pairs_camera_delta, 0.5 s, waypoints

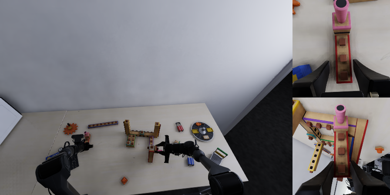R 75 341 822, -78 25 57, -10 85 -51, 31. L -471 368 946, -9 23 97, 99 -6 10, 48. Camera 971, 2 -69 -72

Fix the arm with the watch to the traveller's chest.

R: position x=+0 y=-1 z=+0 rotation rx=+0.5 ry=+0.3 rz=+0.0 grip=-13 | L: position x=+6 y=+15 z=+5 rotation rx=-1.4 ry=+0.7 rz=-2.6 grip=-29
